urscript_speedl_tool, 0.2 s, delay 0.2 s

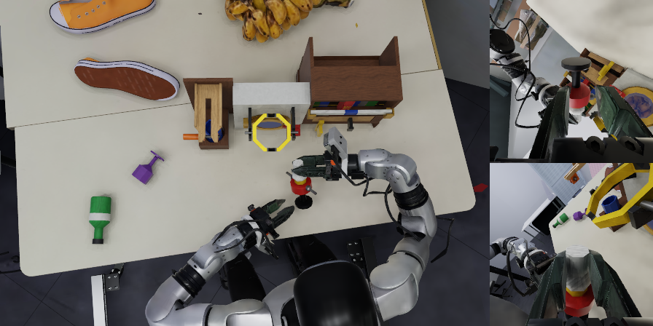R 117 933 179, -97 25 2, 17 60 78, 22. L 100 997 99, 81 25 54, -57 59 58, 31. Camera 1106, 0 98 20, 100 0 0

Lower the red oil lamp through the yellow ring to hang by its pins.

speedl(in_tool([0.107, -0.059, -0.038, -0.42, 0.13, -0.55]), a=5) # right
rq_move(242) # right
speedl(in_tool([0.001, 0.002, 0.000, 0.00, 0.00, 0.00]), a=5) # left
rq_move(158) # left
